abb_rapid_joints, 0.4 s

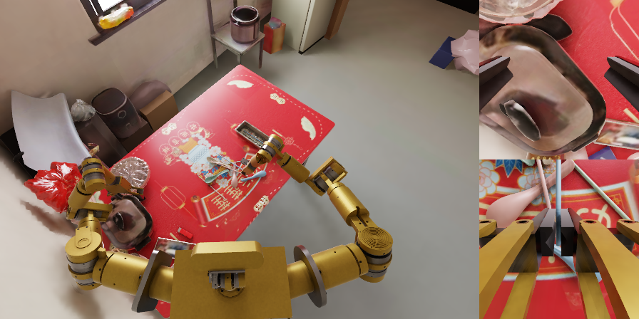R joints -31 83 49 -73 34 96 0, 517 -63 62, 30 20 -93, 79 -60 12, 5. L joints 33 48 -64 -115 -77 136 -68, 353 491 124, 3 0 -100, 0 -100 0, 91. Camera -86 -33 1300, 48 0 -88, -3 -100 -1
T_ROB_R: MoveAbsJ [-31.3,82.9,48.6,-72.8,34.0,96.1,-0.2], vmax, fine, tool0;
T_ROB_R: g_MoveTo 5.0;
T_ROB_L: MoveAbsJ [33.1,48.4,-63.8,-115.1,-77.4,135.5,-68.4], vmax, fine, tool0;
T_ROB_L: g_MoveTo 91.0;

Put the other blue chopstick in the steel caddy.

T_ROB_R: MoveAbsJ [-28.2,74.1,55.7,-66.3,40.2,93.7,-10.9], vmax, fine, tool0;
T_ROB_R: g_MoveTo 0.0;
